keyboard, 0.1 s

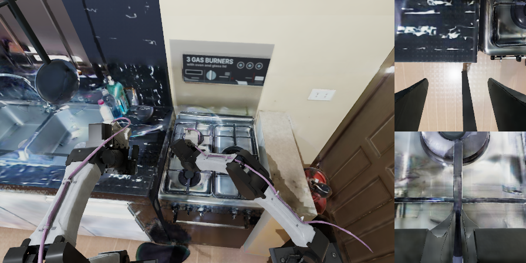R -55 838 615, 5 53 85, 100 2 -7, 6. L -283 632 400, 5 82 57, 100 1 -10, 75. Camera 821, -2 74 68, 100 3 0

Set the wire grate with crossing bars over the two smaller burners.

R> a1 w1 i1 j1 x6
